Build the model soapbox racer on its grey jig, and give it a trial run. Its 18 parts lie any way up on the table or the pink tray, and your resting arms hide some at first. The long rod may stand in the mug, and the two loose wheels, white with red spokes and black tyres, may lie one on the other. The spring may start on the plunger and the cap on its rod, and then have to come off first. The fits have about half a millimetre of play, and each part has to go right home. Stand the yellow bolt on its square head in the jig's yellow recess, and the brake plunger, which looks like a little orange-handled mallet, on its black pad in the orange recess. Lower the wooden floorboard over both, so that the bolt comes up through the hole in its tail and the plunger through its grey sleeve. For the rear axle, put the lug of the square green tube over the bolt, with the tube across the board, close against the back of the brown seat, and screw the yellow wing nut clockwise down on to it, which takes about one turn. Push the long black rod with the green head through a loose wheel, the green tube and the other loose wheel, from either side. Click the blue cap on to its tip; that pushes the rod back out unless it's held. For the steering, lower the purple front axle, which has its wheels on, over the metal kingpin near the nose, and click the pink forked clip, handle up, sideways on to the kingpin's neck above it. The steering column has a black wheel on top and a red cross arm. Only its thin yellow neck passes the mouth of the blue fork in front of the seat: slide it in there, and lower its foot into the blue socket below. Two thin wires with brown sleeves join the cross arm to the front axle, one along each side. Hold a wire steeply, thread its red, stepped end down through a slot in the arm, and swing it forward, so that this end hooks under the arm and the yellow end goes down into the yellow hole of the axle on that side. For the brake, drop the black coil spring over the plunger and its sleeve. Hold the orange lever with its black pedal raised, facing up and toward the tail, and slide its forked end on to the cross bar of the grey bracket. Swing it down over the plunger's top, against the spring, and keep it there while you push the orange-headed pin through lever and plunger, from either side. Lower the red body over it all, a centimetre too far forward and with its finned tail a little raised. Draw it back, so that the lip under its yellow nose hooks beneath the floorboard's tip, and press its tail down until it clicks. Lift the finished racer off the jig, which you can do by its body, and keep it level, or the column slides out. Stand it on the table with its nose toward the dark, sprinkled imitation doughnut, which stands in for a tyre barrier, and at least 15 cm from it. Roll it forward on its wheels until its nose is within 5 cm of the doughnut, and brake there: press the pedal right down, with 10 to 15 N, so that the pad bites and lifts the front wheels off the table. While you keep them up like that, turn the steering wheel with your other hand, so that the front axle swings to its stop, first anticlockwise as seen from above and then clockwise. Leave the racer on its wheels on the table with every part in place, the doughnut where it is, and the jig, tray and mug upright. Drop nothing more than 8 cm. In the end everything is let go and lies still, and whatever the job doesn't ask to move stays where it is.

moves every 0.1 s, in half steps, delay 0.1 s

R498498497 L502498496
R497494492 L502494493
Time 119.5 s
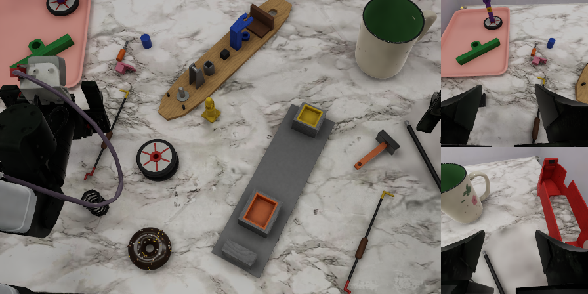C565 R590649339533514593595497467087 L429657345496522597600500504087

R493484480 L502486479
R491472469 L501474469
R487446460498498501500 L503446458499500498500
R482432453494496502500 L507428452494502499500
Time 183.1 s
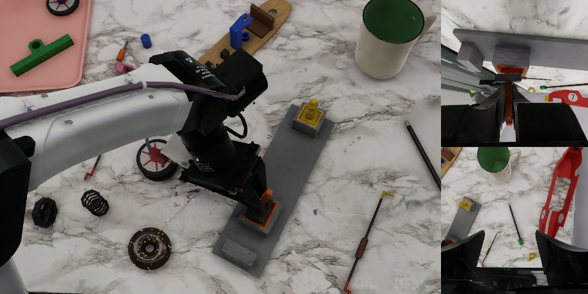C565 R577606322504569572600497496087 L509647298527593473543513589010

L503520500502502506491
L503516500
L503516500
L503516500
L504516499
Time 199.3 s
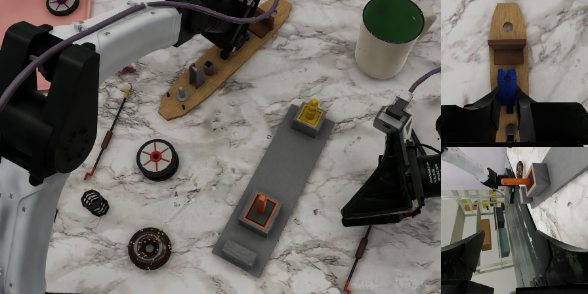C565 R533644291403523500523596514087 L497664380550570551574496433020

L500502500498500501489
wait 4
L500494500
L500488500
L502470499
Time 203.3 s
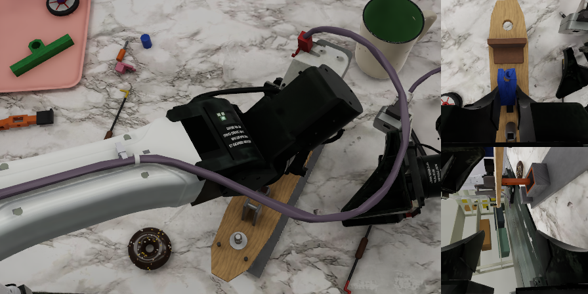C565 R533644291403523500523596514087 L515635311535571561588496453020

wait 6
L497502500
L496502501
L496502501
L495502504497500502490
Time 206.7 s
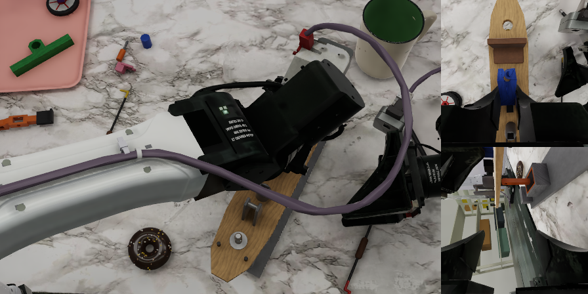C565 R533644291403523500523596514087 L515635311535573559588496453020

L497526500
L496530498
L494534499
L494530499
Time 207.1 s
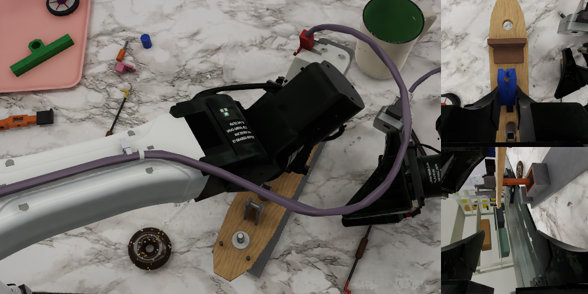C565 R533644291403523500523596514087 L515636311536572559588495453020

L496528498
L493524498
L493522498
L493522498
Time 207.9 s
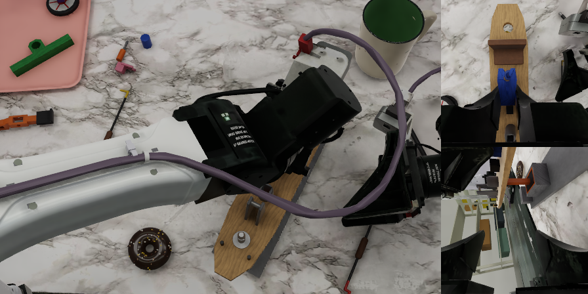C565 R533644291403523500523596514087 L516638312537571560588494453020

L490512493496500505490
L491510492496500505490
L498498497
L502492499
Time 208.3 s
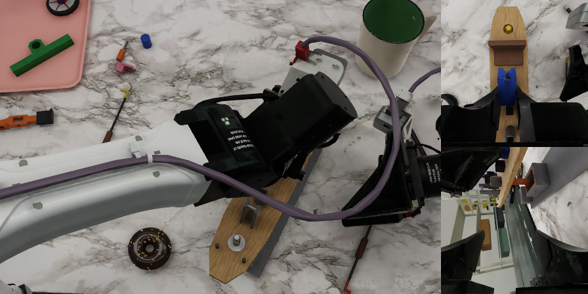C565 R533644291403523500523596514087 L514640311535573559588496453020

L501492502
L503492500
L503492500
L503492500
L503492500
L503492500
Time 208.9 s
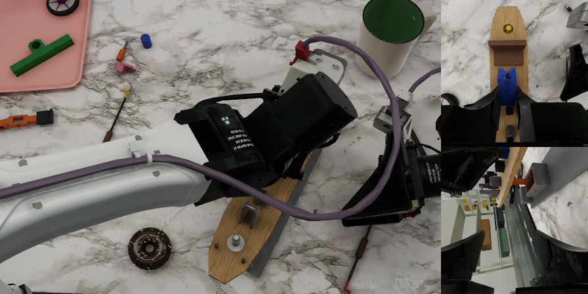C565 R533644291403523500523596514087 L514640311534573559588496453020

L504494502
L504494502
L504500502
L506506501
L506518501
L506532501
L504544502
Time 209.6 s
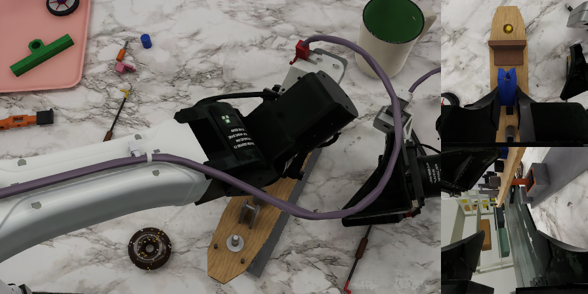C565 R533644291403523500523596514087 L514640311534573559588496453020

L502556503
L498552501
L496556498
L496558495
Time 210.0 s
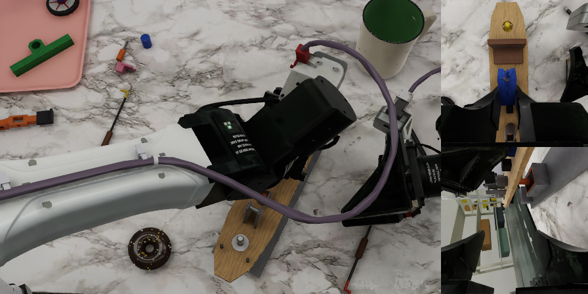C565 R533644291403523500523596514087 L515642312536572560588495453020

L496564495
L495568496
L495574496
L494578495496502505490
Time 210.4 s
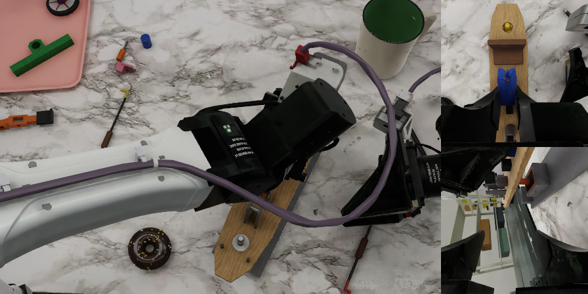C565 R533644291403523500523596514087 L516642312536570561588495454020

L492582493495502506490
L490584493493502508490
L488586491492502509490
L487586490492502509490
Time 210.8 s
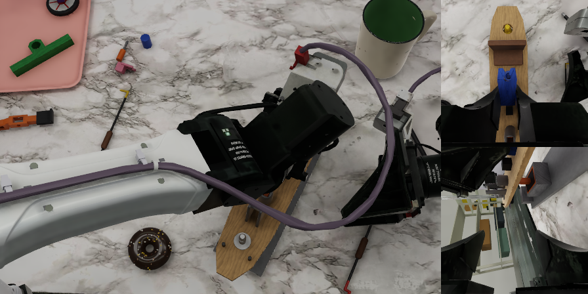C565 R533644291403523500523596514087 L516643313538568563588494454020

L487586490490502510490
L486586488490502510490
L485586486488502511490
L485586486488502511490
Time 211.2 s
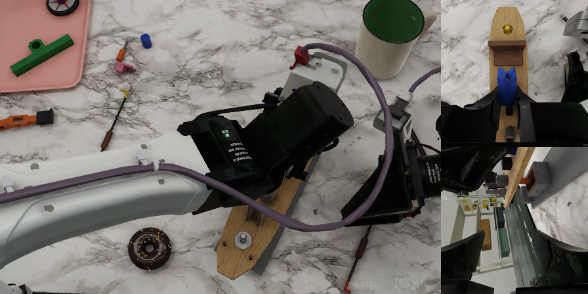C565 R533644291403523500523596514087 L516643313538567563588494454019

L485586486488502511490
L485586486488502511490
L485586486488502511490
L485586486488502511490
L485586486488502511490
L485586486488502511490
L485586486488502511490
L485586486488502511490
L500500500500500500490
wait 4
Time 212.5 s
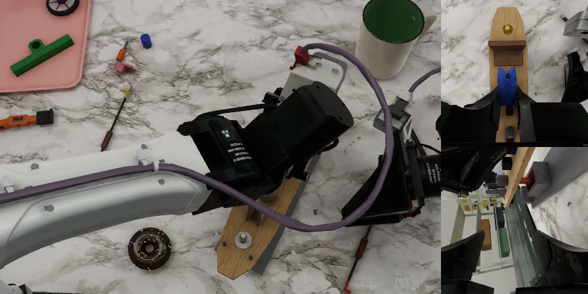C565 R533644291403523500523596514087 L516643313538567563588494453019

L500500500
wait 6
L497498500
L496498498500500503490
L494496495496500505490
L490496493493500508490
L490496490492502509490
L490496490490502507490
L491496492494500505490
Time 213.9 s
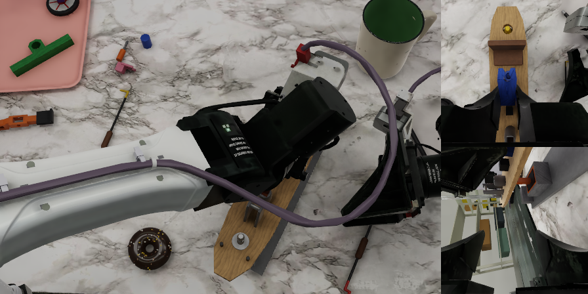C565 R533644291403523500523596514087 L516642312537570561588495453019

L492496493495500504490
L494498495
L495498496
L495500496
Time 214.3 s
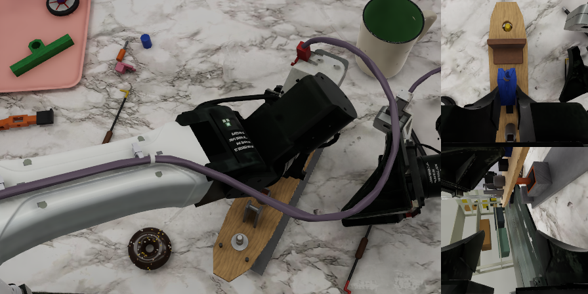C565 R533644291403523500523596514087 L515641312536572559588495453019

L495500496
L495500496
L495500496
L496500498
L496500498
L496500498
L496500498
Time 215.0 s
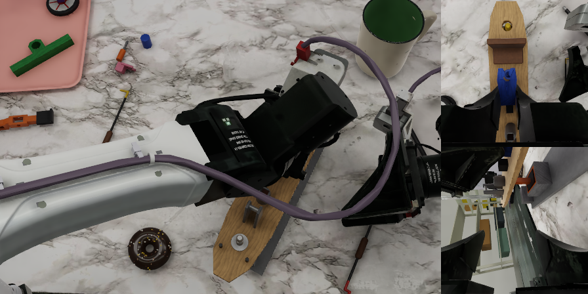C565 R533644291403523500523596514087 L515641312536572559588495453019

L496500498
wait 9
L497498500
L499494498
L499490498
L500486500
L501482502502500496490
L502480503
L504478502
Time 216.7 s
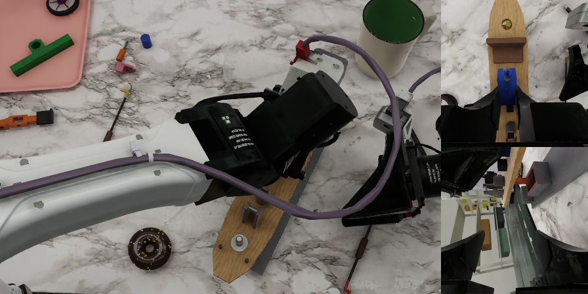C565 R533644291403523500523596514087 L514640311535573559588495453019

L507480502504502495490
L508480504502502493490
L509484506502502493490
L509490506504502495490
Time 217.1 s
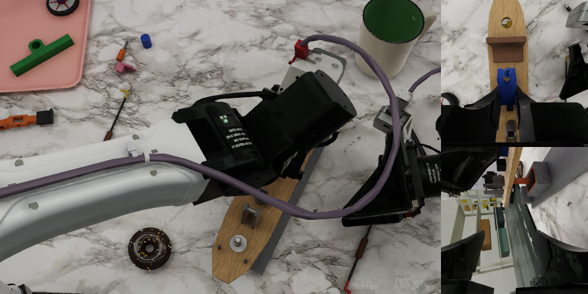C565 R533644291403523500523596514087 L514640311535573558588495453019

L511494504504502495490
L511496504504502495490
L511498504504502495490
L511500504504502495490
L509500506504502495490
L509500506504502495490
L509500506504500495490
L511500504504502495490
L511498504504502495490
L509500506504500495490
L509500506504500495490
L509498506504500495490
L508496504504500495490
L508494504
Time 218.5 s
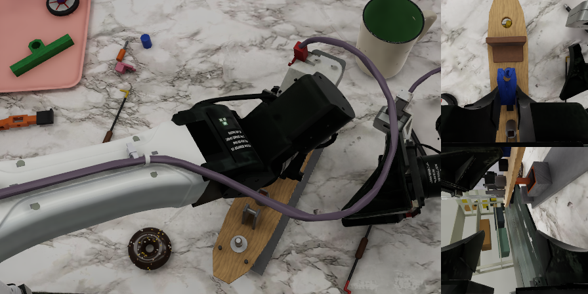C565 R533644291403523500523596514087 L514640311536573559588495453019

L508492504
L506490505
L504490505
L504492505
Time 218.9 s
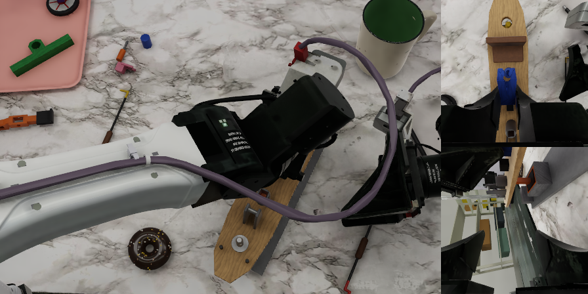C565 R533644291403523500523596514087 L514641311536572559588494453019

L504492502
L504494502
L501494502
L501494502
L501494502
L501494502
L501494502
L501494502
L501494502
L501494502
L501494502
L501496502
L501502502
L501506502
L501520502
L501532502
L501546502
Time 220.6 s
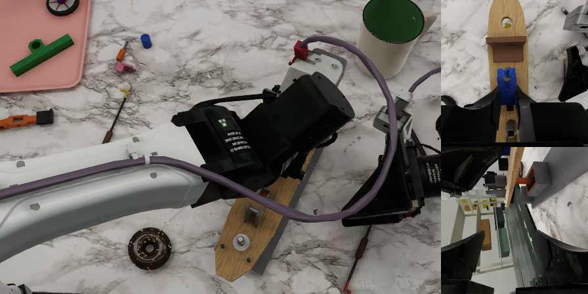C565 R533644291403523500523596514087 L515640312537572559588494453019

L501558502
L500558500
L499560498
L498562497
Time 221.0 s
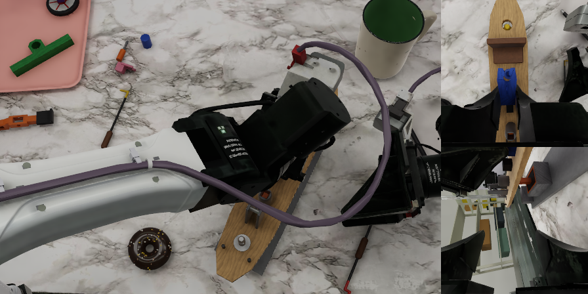C565 R533644291403523500523596514087 L515642312539570560588492453019

L498566497496500505490
L498566497495500506490
L498568497495500506490
L498572497495500506490
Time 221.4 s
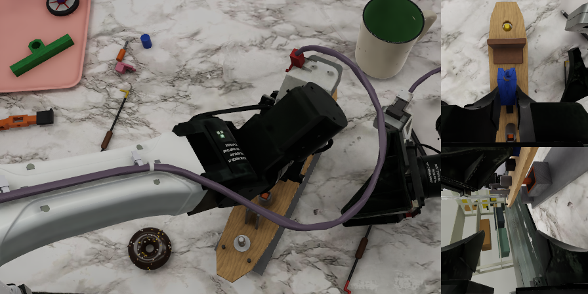C565 R533644291403523500523596514087 L516644312539569561588492453019

L496576495493500508490
L496574495493500508490
L496568495493502508490
L495560494493502508490
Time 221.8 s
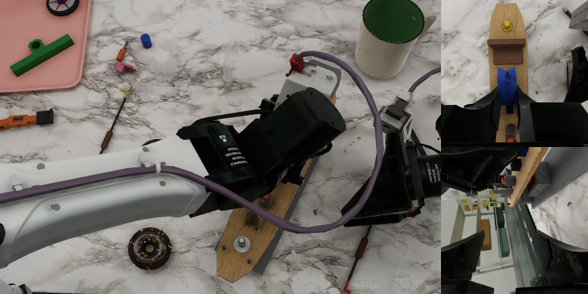C565 R533644291403523500523596514087 L516647312539569561588492453019

L495554494495502506490
L495554494493502508490
L495554494493502508490
L497548492493502508490
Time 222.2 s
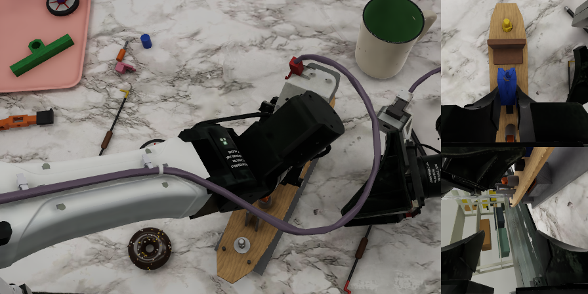C565 R533644291403523500523596514087 L516649312539569561588492453019

L495532494496500505490
L496512495
L496504495
L496504495
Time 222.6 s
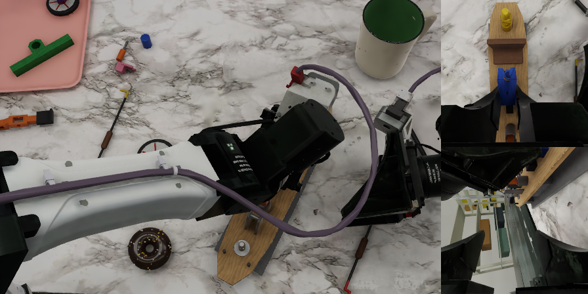C565 R533644291403523500523596514087 L516653312538570560588493453019

L496504495
L496504495
L495504496
L495504496
L495504496
L495504496
L495504496
L494502499
R503500508503500498500 L498502497
R508502514506502495500 L499502496498502501490
R515504536517504490500 L501502494
R523504558529504485500 L500500497
R536508593549506475500 L502500496
R547510622563510467500
R554514637574512462500 L500500497500500500514
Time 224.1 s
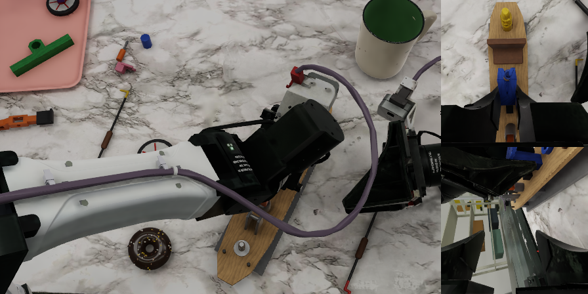C565 R535644297404528503528593523087 L516653312538570560588493453019

R557514645576512458500 L502500496500502500509
R552512631567512462500 L500500497500502500507
R549510621559512465500 L503498498
R540508593545510473500 L501486494
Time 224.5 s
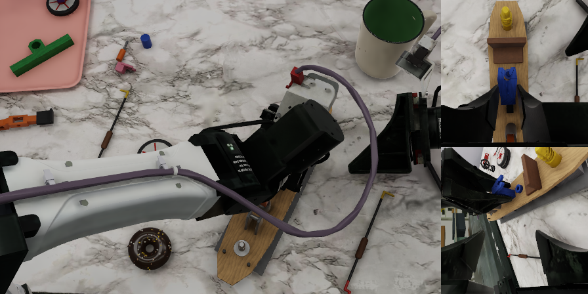C565 R541647314410539517542576549087 L515653312537571560588494453028

R533504573536510481500 L500474493
R525498556525508486500 L496452488
R520496543520506490500 L494430485
R517494535514506492500 L489396478502500493500
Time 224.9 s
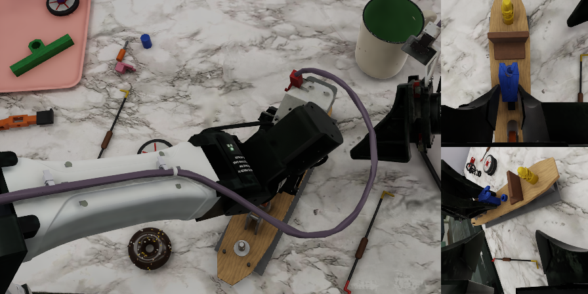C565 R544648321413543524548566557087 L513654311535573559588496452028

R515494534512506493500 L486370478506500491500
R516494531512506493500 L470358483506498488500
R516492531511506494500 L452360486506498491500
R513492528509504496500 L421388505507500492500
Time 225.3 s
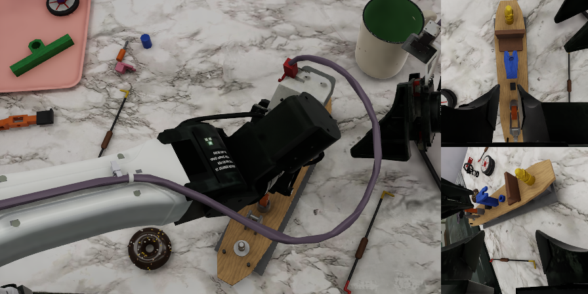C565 R545649322414544525550565558087 L510640307537572558587494451028

R510494520508504497500 L400414523508504494500
R504498509 L374456552509510496500
L353496568509516498500
R499502496 L355520577512522499500
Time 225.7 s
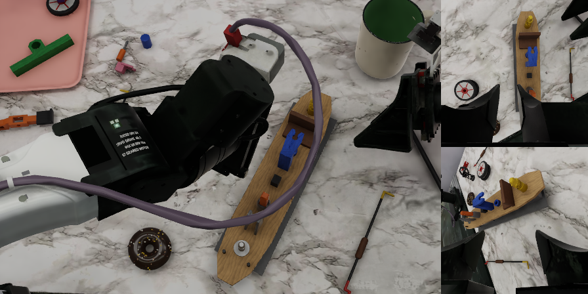C565 R546648326415544529552561560087 L493629310539570560588492453028

R498502494 L370518583515530494500
R498502494 L384508585520536487500
R498502494 L390500590525540486500
R498502494 L390498590526542485504
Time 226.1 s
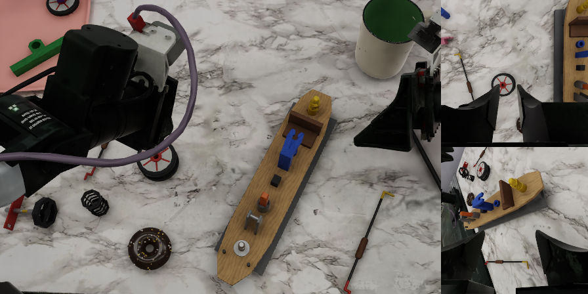C565 R546648326415544529552561560087 L465637322539571559587492452028

R498502494 L392500592528546487500
R498502494 L390506593527546489500
R498502494 L389516589526546491500
R498502494 L387508593528546491500
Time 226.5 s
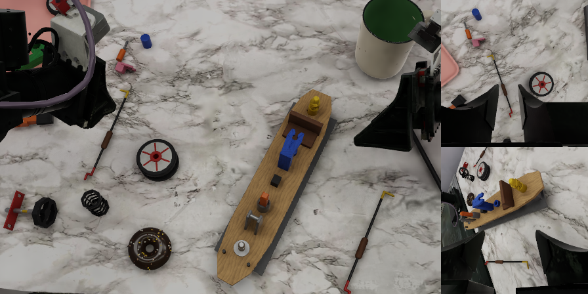C565 R546647326415544529552561560087 L441643334547567557583489445031

R498504494 L384490605533546490500
R499502496 L381486608536544491500
L379496599531544491500
L381506585526542491500
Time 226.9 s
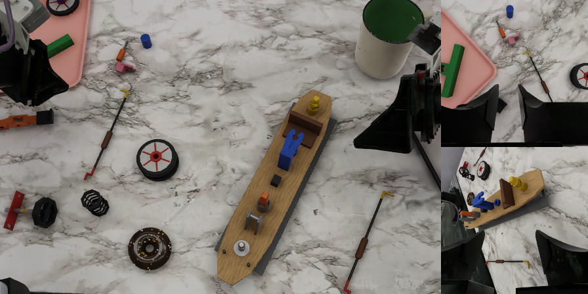C565 R546648325415544529552561559087 L418648350555562556576490436031

L379508579523540490500
L393512568520536490500
L408516554516532488500
L444518532513526488500
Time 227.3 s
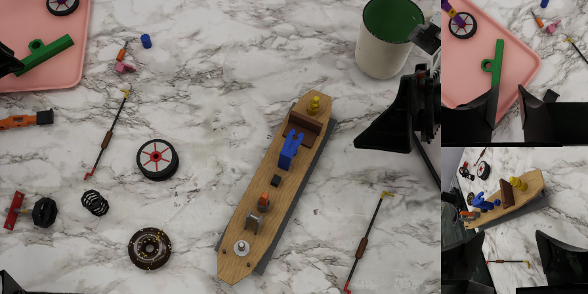C565 R546648325415544529552561559087 L394654365562557553568495426031

L466518518510522487500
L500500500500500500500
L500500500500500500500
L505490486500494500500
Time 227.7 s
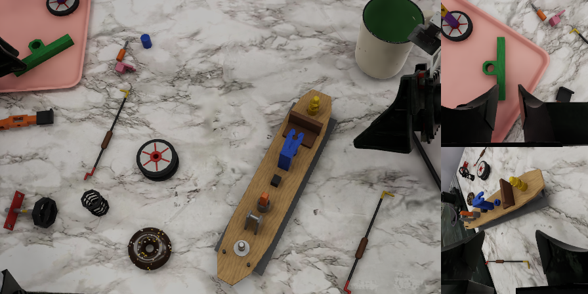C565 R546648325415544529552561559087 L395660368568557545560492420031

L501476494503494500500
R500500500 L496462505510496503500
L494456512512498503500
L494462509510498503500
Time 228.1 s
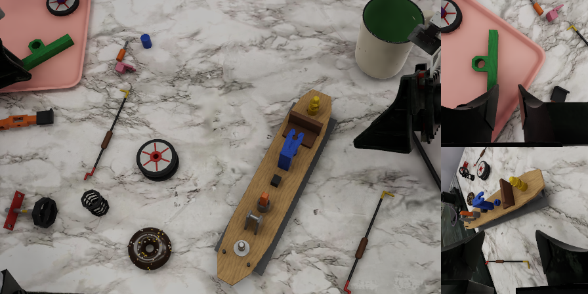C565 R546648325415544529552561559087 L396662365568558545561489422031

L496468508508498501500
L496470505507498502500
L496472505507500502500
L498478504
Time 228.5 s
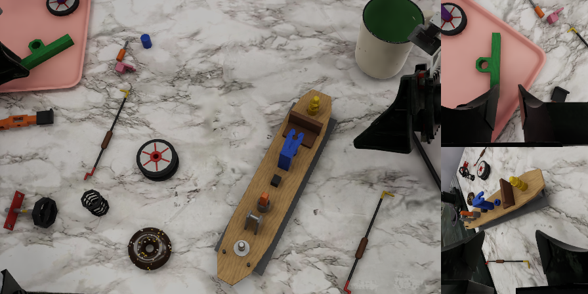C565 R546648325415544529552561559087 L395659366567558546562491422031

L500490503
hold
hold
hold
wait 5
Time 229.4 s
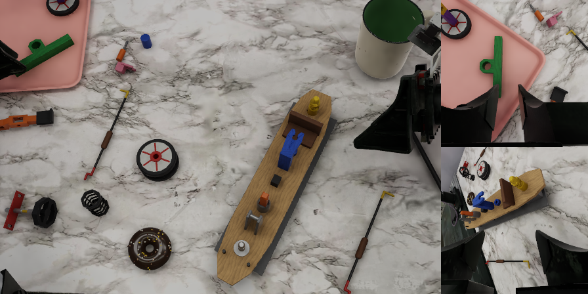C565 R546648325415544529552561559087 L395657366567558547562492422031

hold
hold
L502504499
L502504499
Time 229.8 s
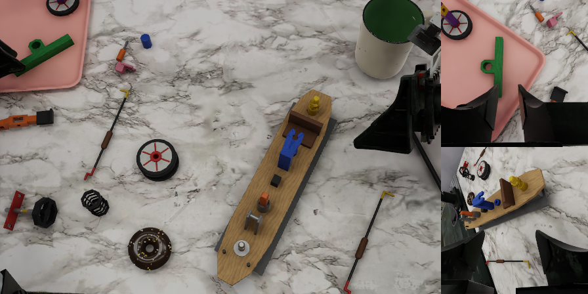C565 R546648325415544529552561559087 L395657366566558547562493422031

L500504500
L500504500
L500504500
L500504500
L502504499
L500504500
L502504499
L502504499
L505498504
L510492507
L524480525503502498500
L533468540505502496500
L547474555507504492500
L556484561506504491500
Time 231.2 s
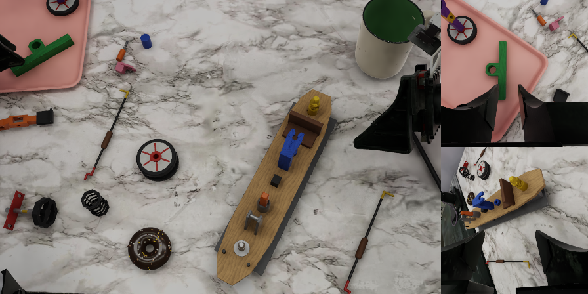C565 R546648325415544529552561559087 L396654370566557548562495421031

L552498556506504491500
L535502539504500492500
L524502535505500494500
L518502534506498495500
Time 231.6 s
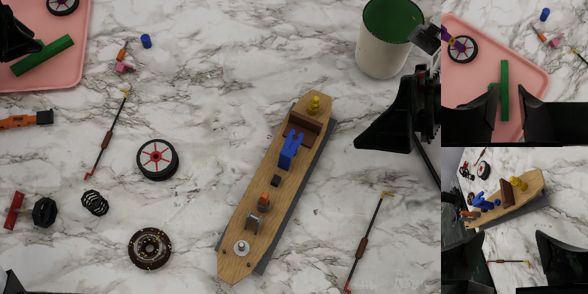C565 R546648325415544529552561559087 L402655376570554547559494420031

L519506536508500497500
L524508532508500497500
L522506529508502497500
L518502527508500497500
